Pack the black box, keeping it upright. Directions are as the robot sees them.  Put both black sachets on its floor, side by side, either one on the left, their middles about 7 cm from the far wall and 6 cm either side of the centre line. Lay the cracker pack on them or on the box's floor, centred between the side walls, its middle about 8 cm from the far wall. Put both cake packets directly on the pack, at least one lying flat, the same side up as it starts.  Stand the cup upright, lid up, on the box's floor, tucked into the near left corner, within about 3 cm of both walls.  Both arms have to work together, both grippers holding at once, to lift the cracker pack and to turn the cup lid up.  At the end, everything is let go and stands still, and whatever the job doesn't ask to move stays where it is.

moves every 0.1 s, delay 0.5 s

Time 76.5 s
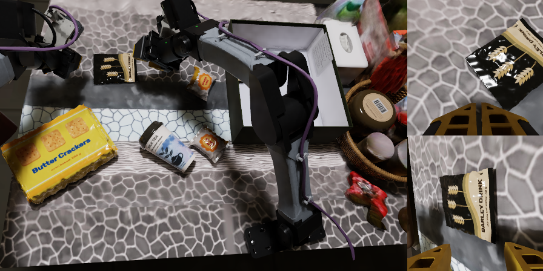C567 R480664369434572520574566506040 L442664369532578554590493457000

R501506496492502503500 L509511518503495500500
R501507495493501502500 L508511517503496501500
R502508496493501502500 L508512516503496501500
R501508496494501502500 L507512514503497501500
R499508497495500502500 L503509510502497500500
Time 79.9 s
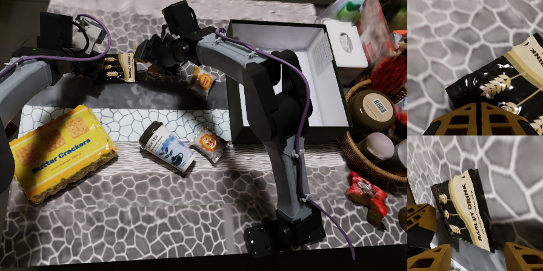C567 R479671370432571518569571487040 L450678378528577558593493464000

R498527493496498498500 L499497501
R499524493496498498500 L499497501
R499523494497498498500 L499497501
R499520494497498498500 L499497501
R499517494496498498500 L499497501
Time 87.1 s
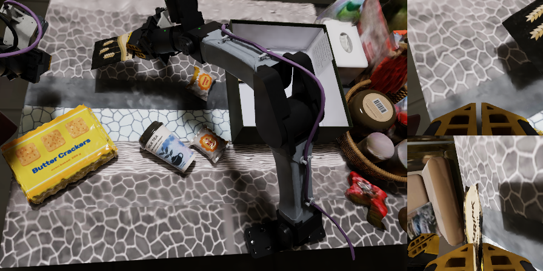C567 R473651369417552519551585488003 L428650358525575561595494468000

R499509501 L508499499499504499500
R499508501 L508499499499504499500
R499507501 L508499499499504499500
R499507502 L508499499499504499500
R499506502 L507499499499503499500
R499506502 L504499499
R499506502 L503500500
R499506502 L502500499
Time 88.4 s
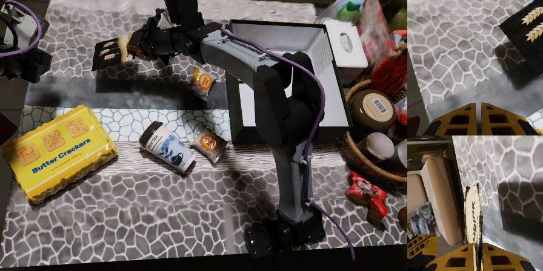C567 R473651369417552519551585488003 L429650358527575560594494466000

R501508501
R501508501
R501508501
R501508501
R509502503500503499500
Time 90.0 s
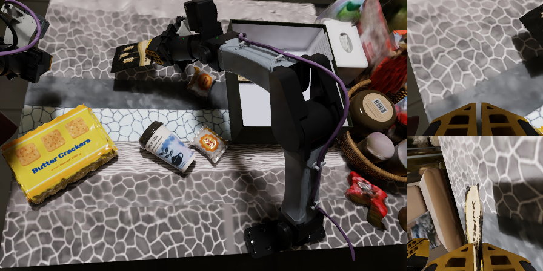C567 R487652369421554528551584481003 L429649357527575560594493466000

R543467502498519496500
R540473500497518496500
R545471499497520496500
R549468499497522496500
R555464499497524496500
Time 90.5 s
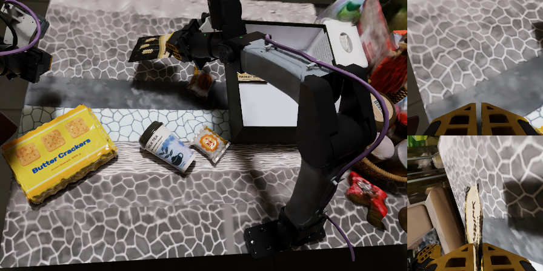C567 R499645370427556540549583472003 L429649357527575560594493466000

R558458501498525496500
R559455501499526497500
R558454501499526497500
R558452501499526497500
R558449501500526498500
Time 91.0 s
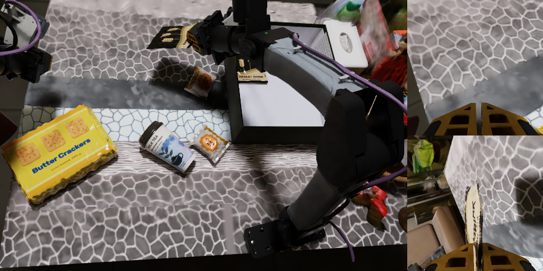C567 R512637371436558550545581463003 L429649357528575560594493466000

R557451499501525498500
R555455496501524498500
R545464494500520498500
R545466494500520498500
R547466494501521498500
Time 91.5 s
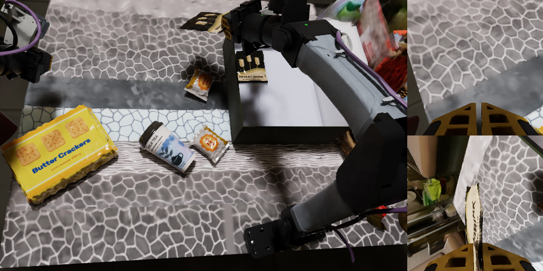C567 R533624373454560565534580450003 L429649357528575560594493466000

R544467493502519498500
R547466493503520498500
R549466493503521498500
R544468493503519499500
R547474494503520498500
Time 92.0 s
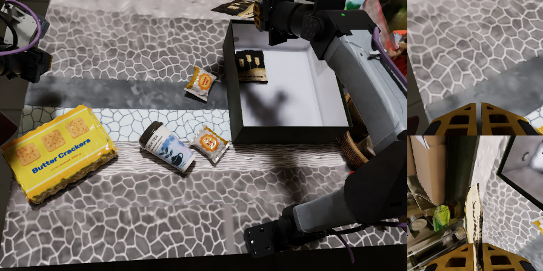C567 R547616374468561572525579444003 L429649357528575560594493466000

R548480493504520498500
R543482493504519498500
R544492493504520498500
R542502494504521498500
R538503495505519498500
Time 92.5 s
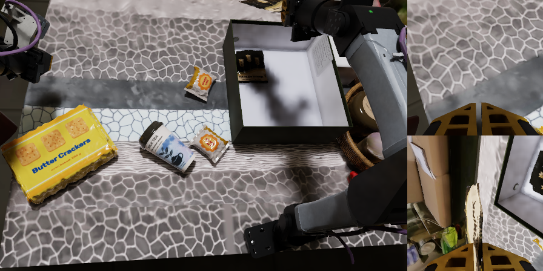C567 R562613375482562576515578440003 L429649357528576559594493466000

R536506498506520498500
R534506499509521498500
R530502499509520498500
R526506500509520498500
R523506503509520497500
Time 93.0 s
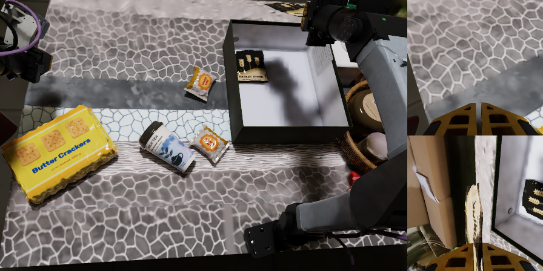C567 R577618374497564577503577436003 L429649357528576559594493466000

R521514503508520497500
R517521503506520497500
R514527504506520497500
R510533505505519497500
R508519504505515497500
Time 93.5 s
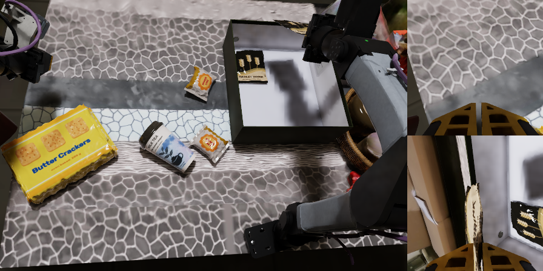C567 R583629374509564576494577436003 L429649357528576559594493466000

R509516505506515497500
R510516505508515497500
R509517504507514497500
R508525503504511497500
R509522505505509497500
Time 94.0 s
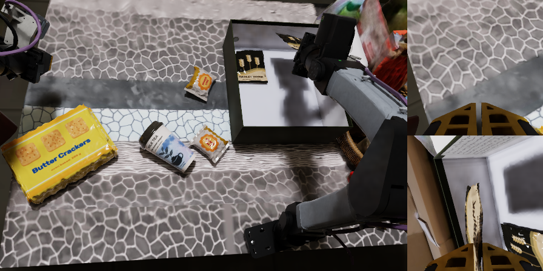C567 R586645374522564574485577438002 L429649357528576559594493466000

R508516505506508497500
R507515504505507497500
R507510504505507497500
R507507504505506498500
R507503502504506498500
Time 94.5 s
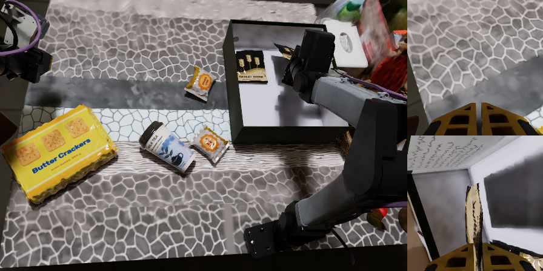C567 R588658375530562573480578441002 L429649357528576559594493466000

R506502500504506498500
R506504499502506498500
R506504498501506498500
R507496500502506498500
R507489501502506498500
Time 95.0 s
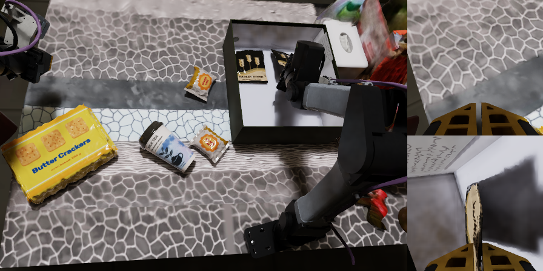C567 R588665376530561574480579443002 L429649357528576559594493466000

R507490500502506498500
R507490500502506498500
R507490500502506498500
R507490500502506498500
R507490500502506498500
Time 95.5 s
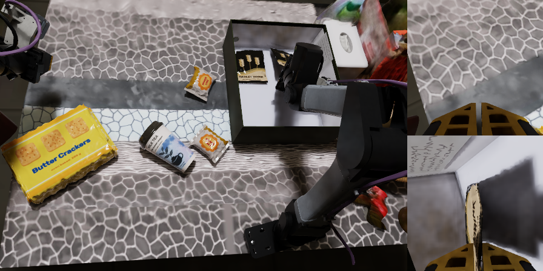C567 R588666376530559575479581445002 L429649357528576559594493466000

R507490500502505498500
R505490500501504498500
R503491501501503499500
R502491501
R501491502
R500492502
R500492502
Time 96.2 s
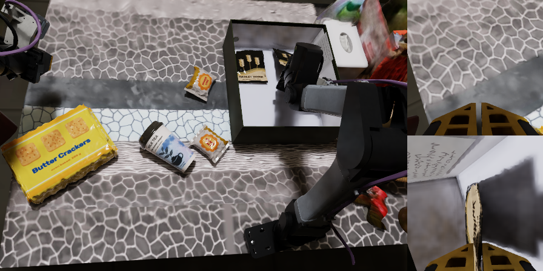C567 R590666376533558574478581446002 L429649357528576559594493466000

R500492502
R499492502
R499492502
R499492502
R499492502
R499492502
R499494502501500499514 L498499493498499497540
R499497502501500499505 L496499485496498495540
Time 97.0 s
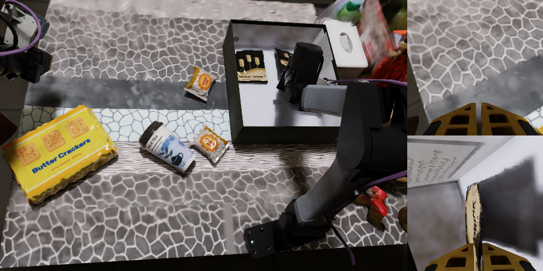C567 R590666376535558574477582447002 L429649357528576559594493466000

R499504500500500499509 L494498476493495489540
R498512498499499499505 L494498467490492484540
R498517497499499499521 L491496459487489479540
R497523496499499500515 L490487457487487477526
R497529493497499500516 L493482457488486475511
R496531492497499500509 L496482456488486474500
R493522491495499502505 L497484456487486473500
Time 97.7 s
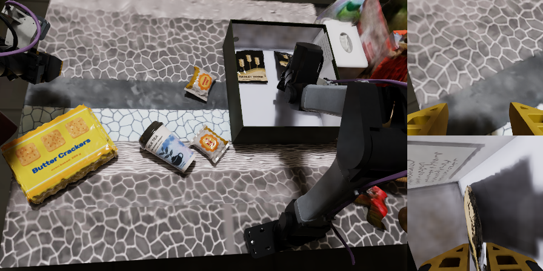C567 R591666376536558574477582447015 L430652355531576557593486467067

R490513490494498503500 L497485456487486473500
R487502487490498505500 L497486457487486473500
R485496483486498507500 L499486456487487473500
R485481483486498507500 L500485457488487473500
R484471485488497507500 L500485458488487472500
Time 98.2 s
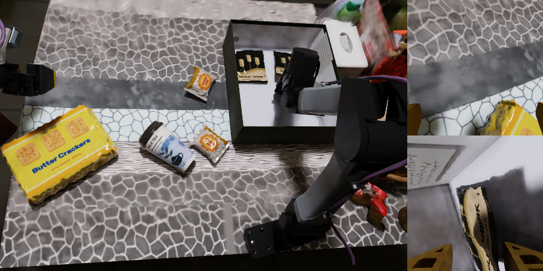C567 R591671375536558573477581446038 L425650344541574553591462483093

R483467484490495505523 L500485458488487472500
R482469480489493502523 L501486459489487472500
R484482481490493502512 L503488467491491478500
R480484481490488497525 L504489467491491478500
R476486480489483493525 L503489466491490477500
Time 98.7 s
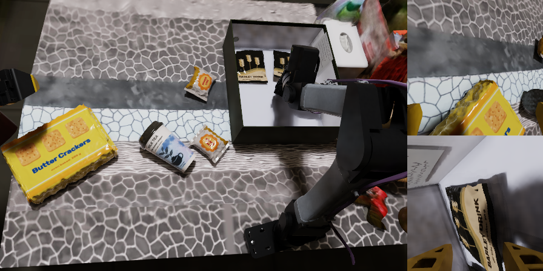C567 R589666372534566567473575440038 L421647332553567552576435506093

R470482478489477489521 L501491460490489474500
R469477479490475487509 L499490460491488472500
R469477479491474486505 L500491462492488472500
R470480478491473485500 L501492463493488471500
R472484478491474484500 L501493467495489473500
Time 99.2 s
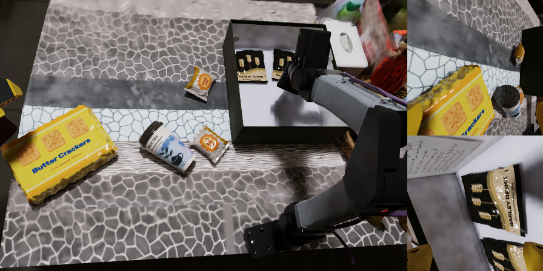C567 R585655369531569565476572435078 L418645323561559553559421520093

R475486479491477485500 L501492472498491477500
R479490482492480487500 L501491478500493481500
R486494486493486491500 L503490484501496486500
R490494488495489492500 L503491486501496488500
R490494489495490493500 L503493486500496489500
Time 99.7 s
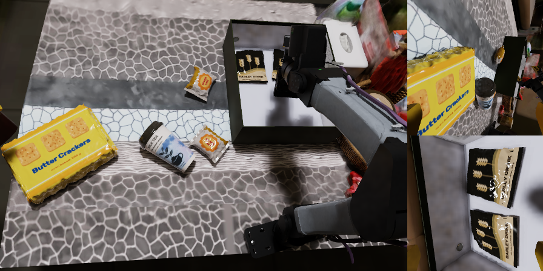C567 R574646363524569568506569428093 L415646311567546558530412536093

R489492490496490493500 L503495484500496489500
R490491490497490493500 L503495485500496489500
R492492491498491494500 L503495485500497490500
R492492491498492494500 L503495486500497490500
R492493491497492494500 L503495486500497490500
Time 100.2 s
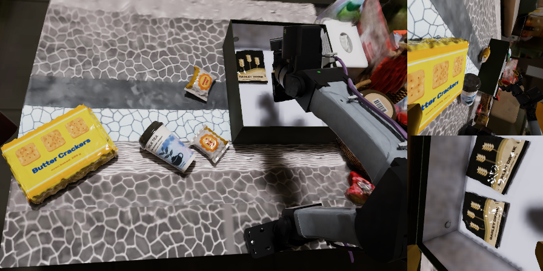C567 R567643358520571568527563427093 L414646306569536563511409540093

R494496491497493494500 L504495487500497491500
R497496493498495495500 L505494489500498493500
R499496495498497497500 L505493491501499495500
R499497495498498497500 L505493492501499496500
R499497495498498497500 L505493492501499496500
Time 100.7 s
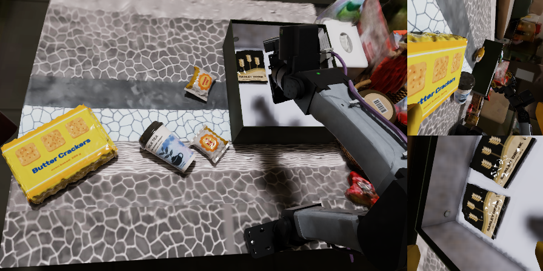C567 R563641356517570569537560429093 L413647303569531566501409542093

R499497496499498497500 L505494492501499496500
R499496496499498498500 L505494492501499496500
R499496496499498498500 L505494491500499496500
R499496496499498498500 L505494491500499496500
R499496496499498498500 L505494491500499496500
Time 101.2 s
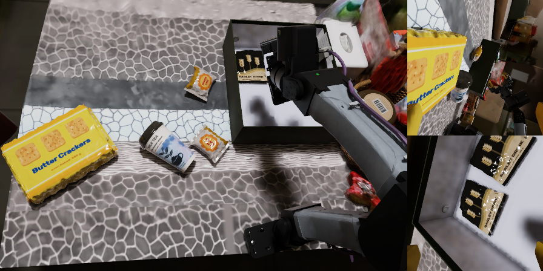C567 R563641355516571569540559430093 L413647302569530566498409542093

R499496496499498498500 L505494491500499496500
R499497497 L505494491500499496500
R499498498 L505494491500499496500
L504495493500499496500
L503498495499500496500
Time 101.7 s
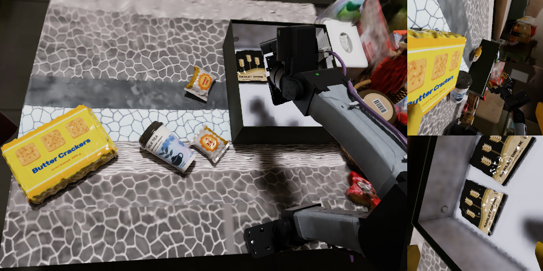C567 R563641355517571568540558430093 L413647302569529566498409542093

L502501497498500497500
L502502498
L502502498
L502502498
L502502498
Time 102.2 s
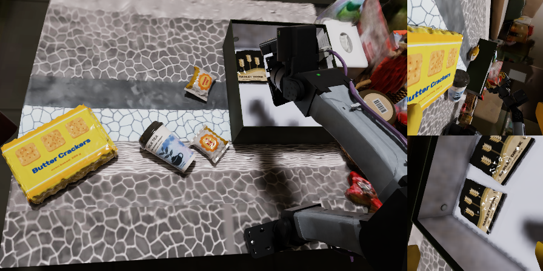C567 R562640354517571568542557430093 L413645301569527567497409540093

L502502498
L502502498
L502502498
L501502498
L501501498
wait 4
R491495494499493495500 L497507493499497492500
R482490488498486491500 L495514485497494485500
